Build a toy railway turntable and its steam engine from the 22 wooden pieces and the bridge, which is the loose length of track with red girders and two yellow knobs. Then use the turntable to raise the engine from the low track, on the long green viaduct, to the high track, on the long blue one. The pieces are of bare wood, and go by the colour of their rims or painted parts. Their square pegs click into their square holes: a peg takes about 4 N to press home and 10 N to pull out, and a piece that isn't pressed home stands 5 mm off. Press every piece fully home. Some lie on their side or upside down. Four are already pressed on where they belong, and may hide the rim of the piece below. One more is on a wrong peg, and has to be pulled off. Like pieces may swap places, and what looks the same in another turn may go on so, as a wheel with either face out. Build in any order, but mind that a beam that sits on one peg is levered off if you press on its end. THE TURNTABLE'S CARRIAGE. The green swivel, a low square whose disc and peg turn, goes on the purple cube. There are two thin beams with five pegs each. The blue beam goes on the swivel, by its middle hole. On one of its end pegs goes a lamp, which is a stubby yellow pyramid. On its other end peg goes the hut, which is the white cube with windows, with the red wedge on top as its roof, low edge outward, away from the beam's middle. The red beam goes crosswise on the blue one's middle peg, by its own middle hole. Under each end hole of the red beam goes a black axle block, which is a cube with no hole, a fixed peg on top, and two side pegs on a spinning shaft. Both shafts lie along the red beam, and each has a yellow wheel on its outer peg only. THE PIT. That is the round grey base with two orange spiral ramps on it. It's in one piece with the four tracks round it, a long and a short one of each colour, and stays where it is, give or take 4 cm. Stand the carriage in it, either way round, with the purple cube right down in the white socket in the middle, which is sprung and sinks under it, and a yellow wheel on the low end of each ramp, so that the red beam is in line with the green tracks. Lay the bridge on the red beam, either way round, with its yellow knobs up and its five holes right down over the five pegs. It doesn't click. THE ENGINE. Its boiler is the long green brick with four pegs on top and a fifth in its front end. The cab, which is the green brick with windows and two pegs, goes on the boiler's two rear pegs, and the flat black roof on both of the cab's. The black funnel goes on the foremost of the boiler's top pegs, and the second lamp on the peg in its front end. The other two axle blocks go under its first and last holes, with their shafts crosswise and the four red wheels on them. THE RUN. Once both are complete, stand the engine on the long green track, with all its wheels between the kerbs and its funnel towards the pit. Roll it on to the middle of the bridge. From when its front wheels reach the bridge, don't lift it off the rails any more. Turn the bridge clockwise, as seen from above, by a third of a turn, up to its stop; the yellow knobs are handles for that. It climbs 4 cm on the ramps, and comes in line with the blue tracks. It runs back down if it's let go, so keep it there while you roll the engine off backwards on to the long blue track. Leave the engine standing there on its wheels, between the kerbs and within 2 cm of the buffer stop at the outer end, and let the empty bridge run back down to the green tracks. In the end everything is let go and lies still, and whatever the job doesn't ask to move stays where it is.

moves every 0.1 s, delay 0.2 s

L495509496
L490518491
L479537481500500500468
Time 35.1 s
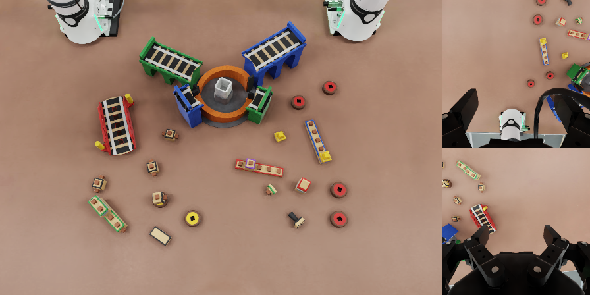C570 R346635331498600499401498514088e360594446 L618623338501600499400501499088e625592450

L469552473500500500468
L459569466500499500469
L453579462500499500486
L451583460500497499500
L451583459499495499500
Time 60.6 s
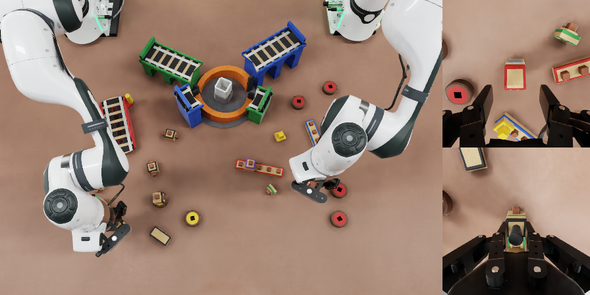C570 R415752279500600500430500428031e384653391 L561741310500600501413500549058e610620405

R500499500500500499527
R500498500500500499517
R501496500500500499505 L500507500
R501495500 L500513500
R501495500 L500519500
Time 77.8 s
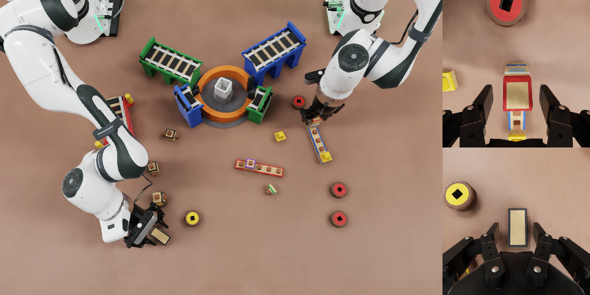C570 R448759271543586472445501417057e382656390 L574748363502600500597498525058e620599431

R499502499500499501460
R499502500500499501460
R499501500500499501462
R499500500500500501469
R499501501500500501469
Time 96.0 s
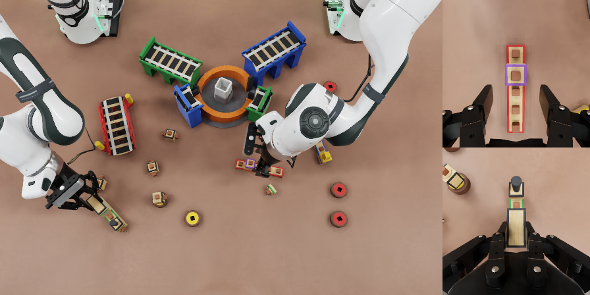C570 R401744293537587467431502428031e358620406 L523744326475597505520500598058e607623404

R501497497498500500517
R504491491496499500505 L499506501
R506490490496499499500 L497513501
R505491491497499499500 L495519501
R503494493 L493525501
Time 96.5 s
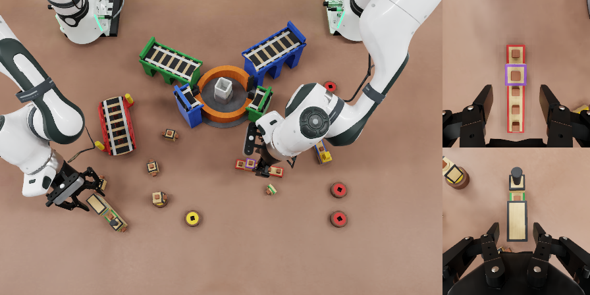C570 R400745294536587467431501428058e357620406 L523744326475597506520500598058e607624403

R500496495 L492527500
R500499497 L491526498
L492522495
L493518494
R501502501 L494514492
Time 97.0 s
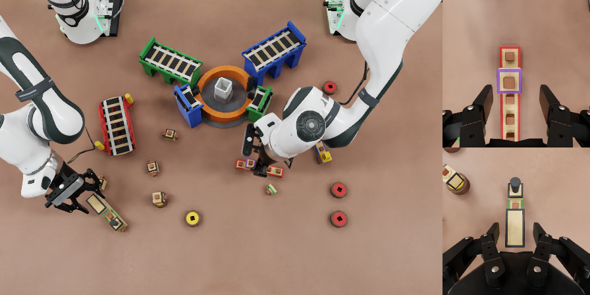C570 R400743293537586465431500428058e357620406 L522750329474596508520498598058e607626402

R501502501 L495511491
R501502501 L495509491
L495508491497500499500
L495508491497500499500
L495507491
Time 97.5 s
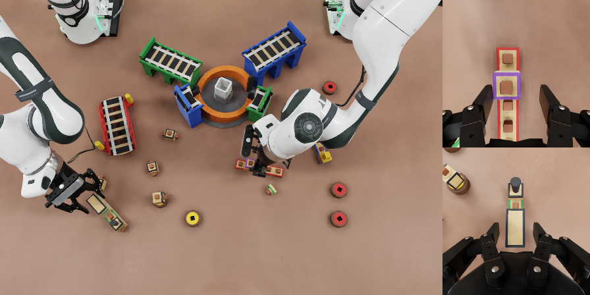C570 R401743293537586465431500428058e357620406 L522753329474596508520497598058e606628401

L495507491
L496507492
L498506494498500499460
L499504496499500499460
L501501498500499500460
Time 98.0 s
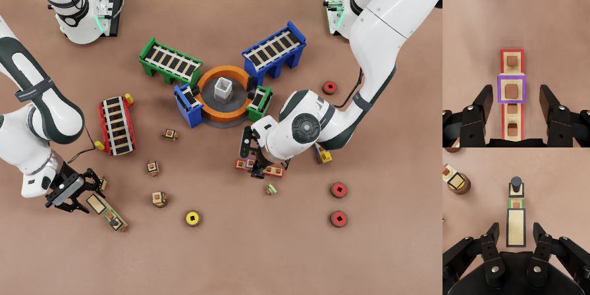C570 R401743293537586466431501428058e357620406 L521754328474596506521499598057e605629401

L501499499500499500460
L502498501500499500469
L502498501500499500469
L501498501500499500469
L501498502
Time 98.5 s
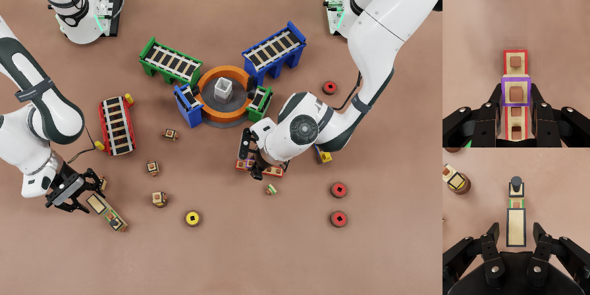C570 R401744293537586466431501428058e357620406 L520755326475597505521500598032e604630400

L501498502
L501498502
L501498502
L501499502
L501499502
L501499502
L501499502
L501499502
L501499502
R496491503 L501488502
R492482507 L501477502
R487471512501501500500 L501467502502494501490
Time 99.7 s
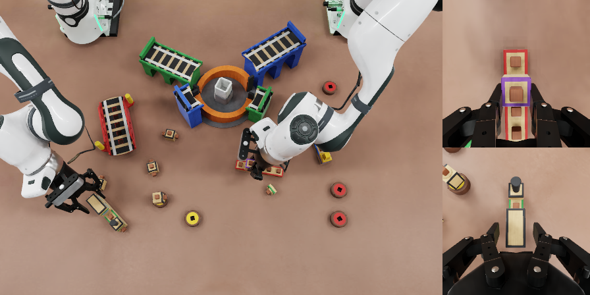C570 R401743293537586466431501428058e357619406 L520755326475597505520500598032e605630400

R484460518501501499500 L502460503503488501490
R487456523507507492500 L501456505507476504490
R491457528512513485500 L498453507510465507490
R500462532520519477500 L495454509514457510490
R508467532526525471500 L492456508515452511490
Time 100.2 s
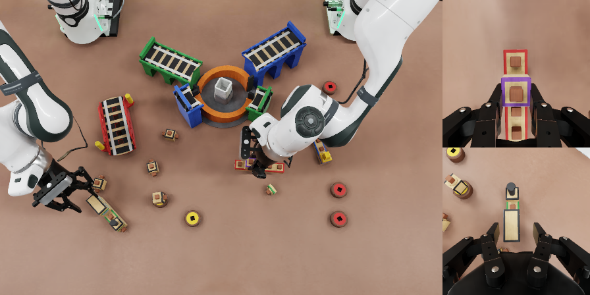C570 R398735293541585466428506430058e356616410 L519744325471596502504499600032e606624403

R517472531531527469500 L490460507517451513490
R523476528535527469500 L488463507519450513490
R529479525538526470500 L486466506521450514490
R533480521540525471500 L485468505522450515490
R536483518542523473500 L483470504524451516490
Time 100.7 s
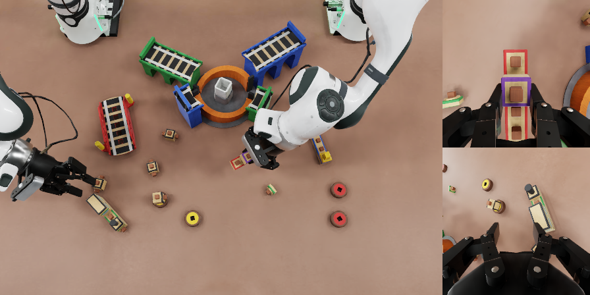C570 R403724302563574478424554463058e351611415 L516729326458591499448477582032e608616410

R537487516544522474500 L483472504525451517490
R539491514546519475500 L482474503527452517490
R539493513547517476500 L482476502529453518490
R541495512549515478500 L481478502530454518490
R543495511550513479500 L480479502531455519490
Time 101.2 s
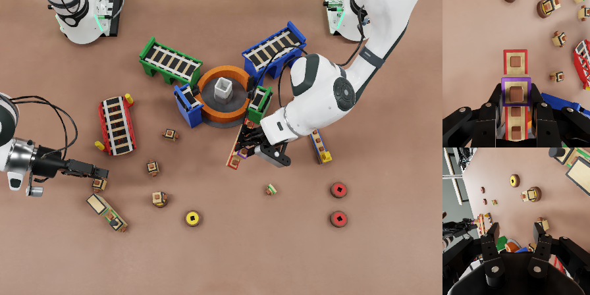C570 R417716309583555493446582519058e349614413 L509720327443582494420446525032e608612414

R545496512552510481500 L479481502533456520490
R547496512553507483500 L479482502534458520490
R548497512553504485500 L478484501536459521490
R549497512553501486500 L477486499537460522490
R550498512554498488500 L475488498539462523490
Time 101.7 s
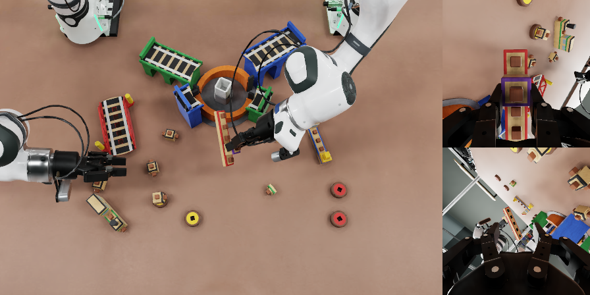C570 R434712315596528509475560576058e348624404 L501714329429570488444434450032e608611416

R550498512554496489500 L474491497540463524490
R550499512553494491500 L471494496541465524490
R550499513552492492500 L469495493541466525490
R544499512545491494500 L466494490542468526490
R539499510538491495500 L464492488542469527490
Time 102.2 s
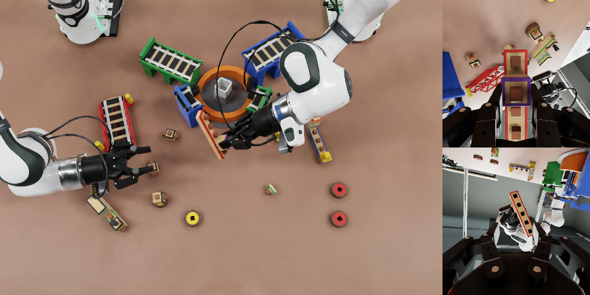C570 R451710320597504522477512597058e351636396 L496711331421559484488459410032e609611415

R530499508528492497500 L465491486538473525490
R524499507521494499500 L468490485533477522490
R518499506514495501500 L472490485525483518490
R515499506510497502500 L476489485520487515490
R510499506507497502500 L481489486514490512490
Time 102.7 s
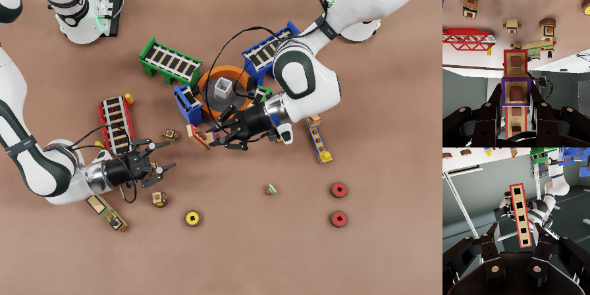C570 R464709323595487529469480593058e355647390 L487710333413546481525507403032e609615410

R507501505506498502500 L484489486511492511490
R504502505506498502500 L487491487507494509490
R503503504506498503500 L488492488504496507490
R503503505506498503500 L489493488502497506490
R503503505506498503500 L489494489502497506490
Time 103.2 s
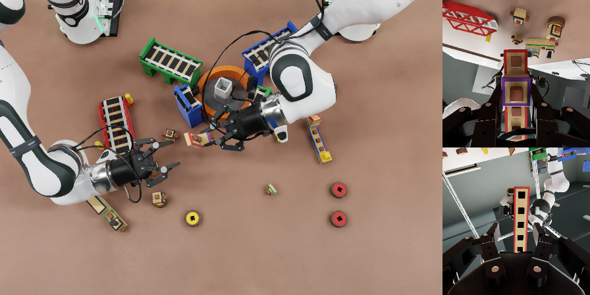C570 R466708323594486530468478592058e357648390 L484708332412542480532523408032e608617408

R503503505505498502500 L490494489502497506490
R503504504503499502500 L490494489502497506490
R502504504 L491495490501498505490
R500503503 L493498492500499503490
R500503502 L496500496
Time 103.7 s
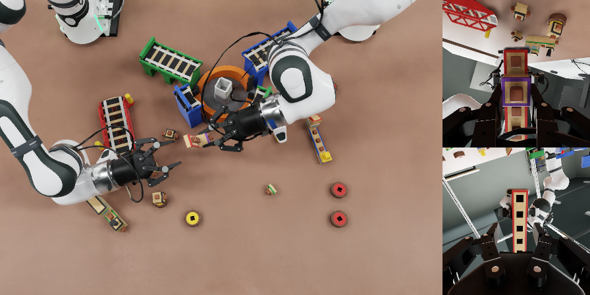C570 R467708324594486530467472590058e357648390 L482707330411540479534527410032e608618408

R499502502 L498501499
R499502502 L499500502
R499501502 L499499503
R499501502 L500499503
R498500502 L501499502
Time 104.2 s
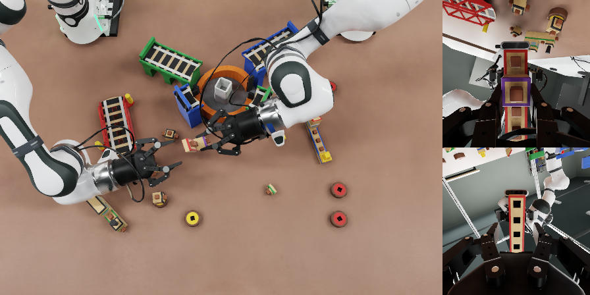C570 R467709324594486530467472590058e357648389 L481707328410538478534528410032e608620406

R498500502 L501499501
R498500502 L502499501
R498499501 L502499501
R498499501 L502499501
L502499501
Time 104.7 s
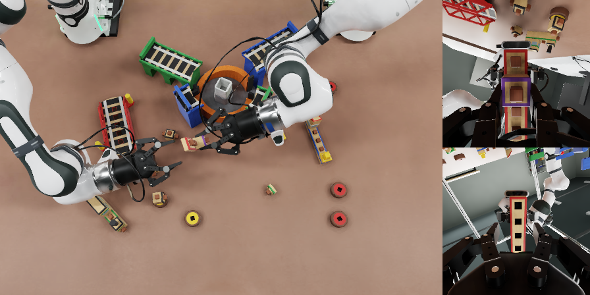C570 R467709324594486530467472590058e357648389 L480707329410537478533527410032e608620406

L502499501
L502499501
L502500501
L502501501
L502502501
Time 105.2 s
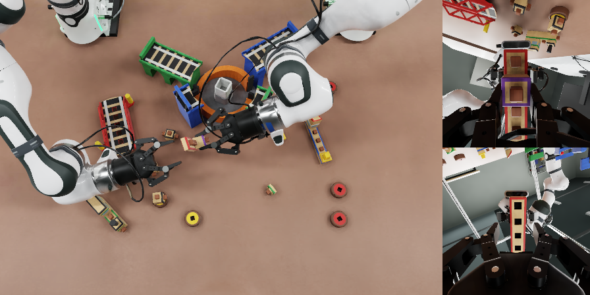C570 R467709324594486530467472590058e357648390 L480706329410537478533527410032e608620406

L502502501
L502501502
L501501502
L501501502
hold
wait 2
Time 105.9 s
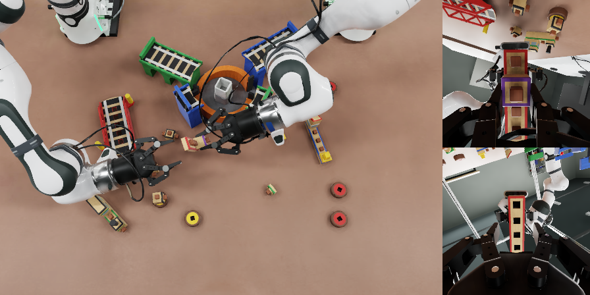C570 R467709324594487530467472590058e357648390 L481707329410538478533526410032e608620406

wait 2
R506499502
R512498504
R517497506
R522495508500501500500
R523495507
R522494505
R519494502
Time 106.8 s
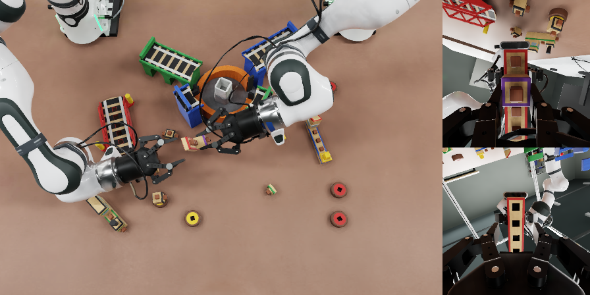C570 R471709327594487531467472590058e358647390 L481707329410538478534527410032e608620407

R516494500
R512494498502503498500
R510494497502503498500
R508494496502503498500
R507493495502503498500
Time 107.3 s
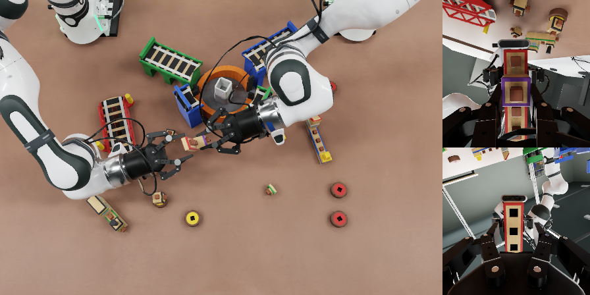C570 R475709329594489532466473590058e359646390 L481707329410538478534527410032e608620407

R507493494502503498500
R507493494502503498500
R507493494502503498500
R507493494502503498500
R506495496501503498460
R504498498501502499460
R501500499500501500460
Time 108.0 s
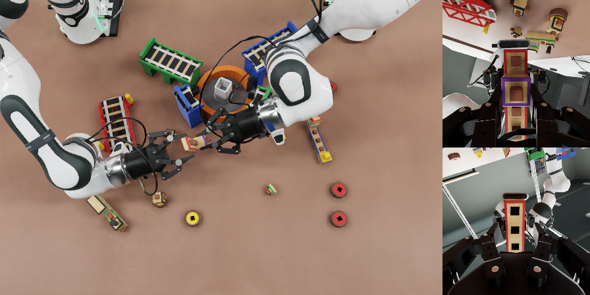C570 R476707328594487530467472590055e360646390 L481707329410538478534527410032e608620407

R499500500500500500461
R498500500500500500469
R498500500500500500469
R498500500500500500469
hold
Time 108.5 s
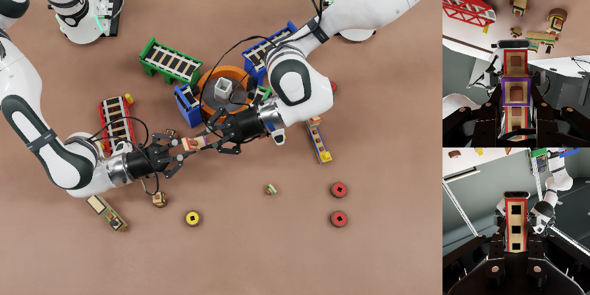C570 R477707328595487529468472590031e360646390 L481707329410538478534527410032e608620407

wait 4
L500500500500500500526
L500500500500500500526
L500500500500500500526
L500500500500500500518
R502498501 L510496502499500500505
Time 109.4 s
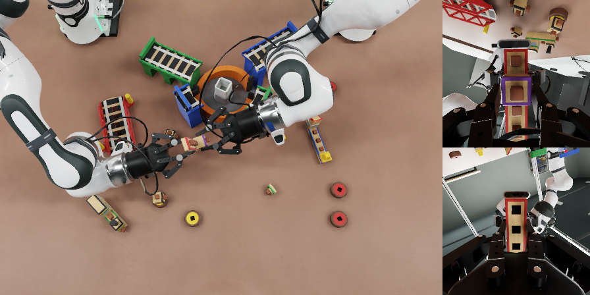C570 R476708328595487529469471591031e360646390 L481707329410538478534527410052e608619407

R503496502 L519492504
R503496501 L531487508
R503497501 L539484511498501498500
R503498500 L542486512490505492500
R502498499 L541489512482510486500
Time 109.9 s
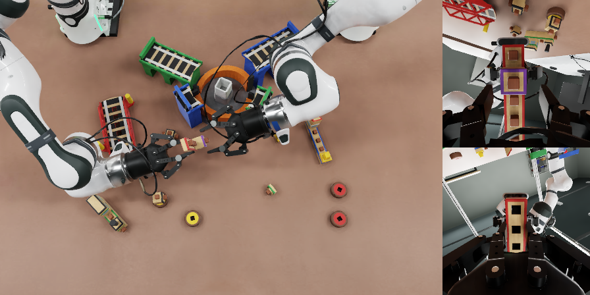C570 R476708328595487529468471590031e360646390 L485705329410538478533526410057e610617409

L539495508472517478500
L538501503465522473500
L538508496462526471500
L537513491461529469500
L533518487462532469500
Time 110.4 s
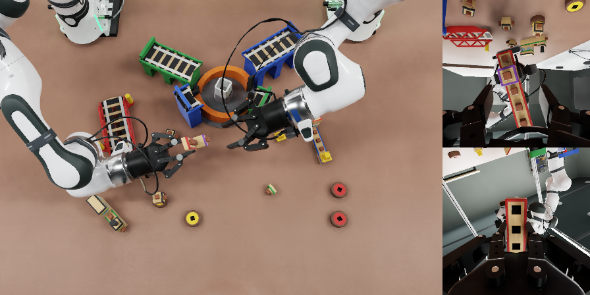C570 R477707328595487529468472590031e360646390 L500701330415549480521496402057e614608418

L530520485463533470500
L526521483465536471500
L524522482466538472500
L522523481469541473500
L519522478471543474500
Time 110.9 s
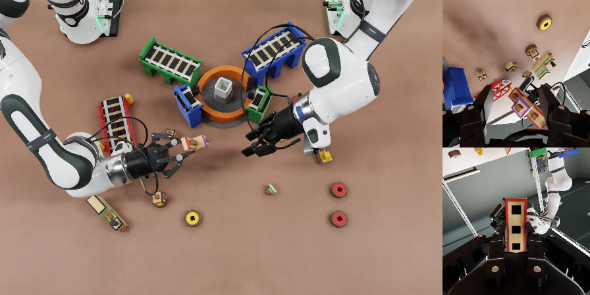C570 R477707328595487529468472590031e360646390 L515709325434574484467453418057e613606421

L517523475474545475500
L514526472476547476500
L511531470478549476500
L508536468480550477500
L506540467483551478500
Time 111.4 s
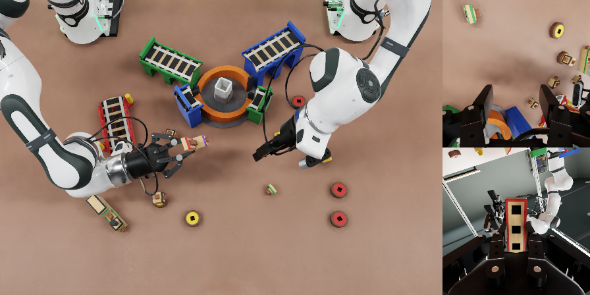C570 R477707328595487529468472590031e360646390 L525715321453588489421453460057e611607419

L505542466486551478500
L504544466489552479500
L503545466491553479500
L501547467493553481500
L500549468495552481500
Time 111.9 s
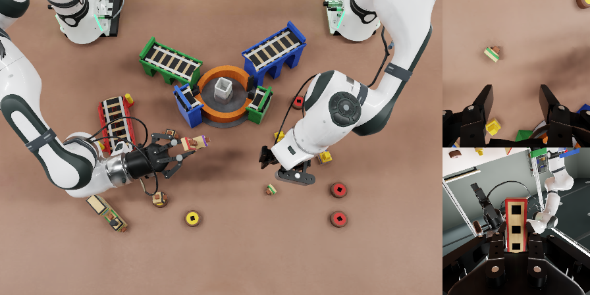C570 R477707328595487529468472591031e360646390 L533727315476597495405477523057e607615411

L497547472497545484500
L495544476498539487500
L492538480499529491500
L492533483499522493500
L492527485499515495500
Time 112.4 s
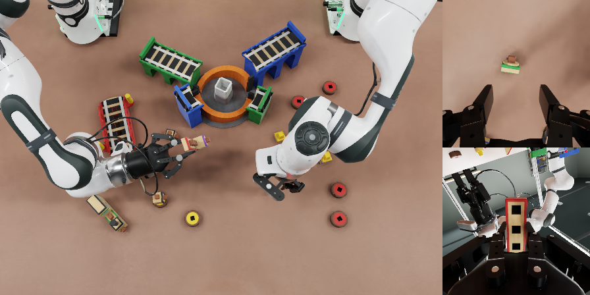C570 R477707328595487529468472590031e360646390 L537742309496600501431496572057e602629402

L492523487498510497500
L492518488498507498500
L493514489498506498500
L493511489498506498500
L493510489497506499500
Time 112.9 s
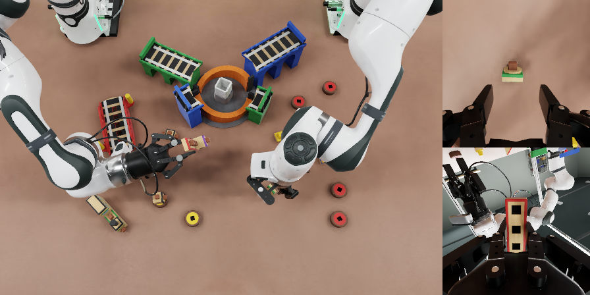C570 R477707328595487529468472590031e360646390 L536747308499600502436497577057e600634399

L493510490498506499500
L493511491498506499500
L493510491498505499500
L494507492498503499500
L496503493
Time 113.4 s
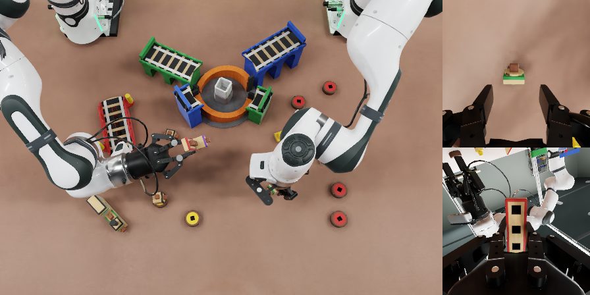C570 R477707328595486529468472590031e360646390 L536748307500600502439499579057e599635399

L498499495
L500496497
L502496500
L502497502
L502498503
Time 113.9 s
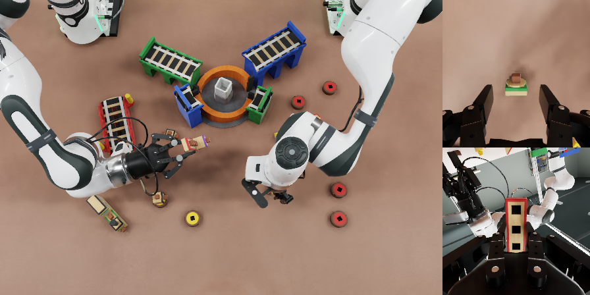C570 R477707328595486529468472590031e360646390 L534750305500600500440500580057e597639398

L502499504
L502499504
L502499504
L502499504
L502498503
L502498503
L502505503
L502512503
L501518502
L500522500
L499524497
L497525495
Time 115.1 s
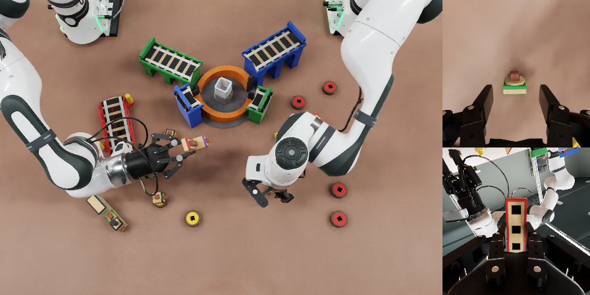C570 R477707328595486529468472590031e360646390 L535752307501600501441500580057e597639397

L496523494
L496520493
L495515493
L495512492
L495509492
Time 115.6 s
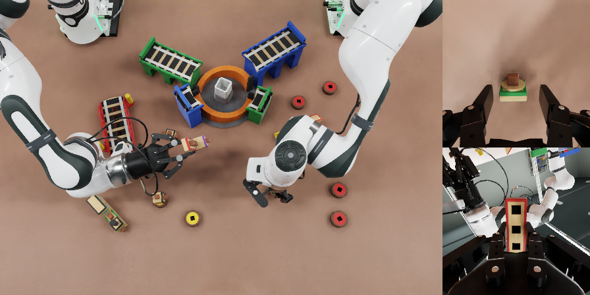C570 R477707328595486529468472590031e360646390 L536758308501600502441499580057e597641397

L495508492
L495508492
L495508492
L495508492
L495507493
L496505494499499501460
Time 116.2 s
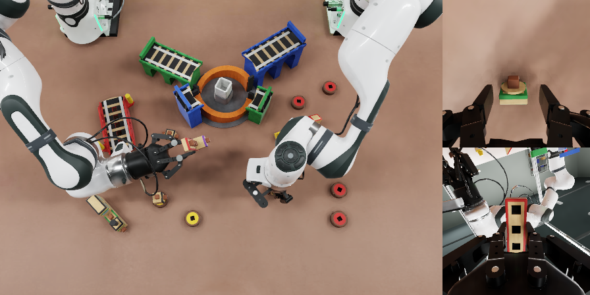C570 R477707328595486529468472590031e360646390 L536759307501600501441500581057e597642396

L497502495499499501460
L497500496499499500460
L498498498500499500461
L499499500500500500469
L501500501501500500469
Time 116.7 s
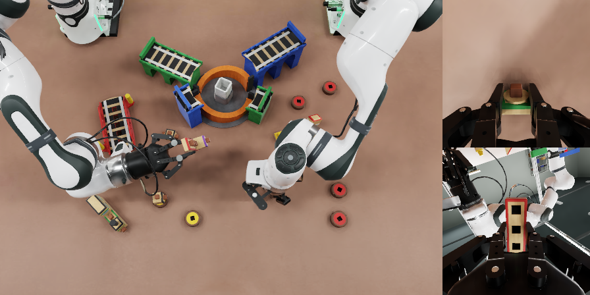C570 R477707328595486529468472590031e360646390 L534761305500600500440500580031e597644396

L502500502501500499469
L502500502
L501499502
hold
hold
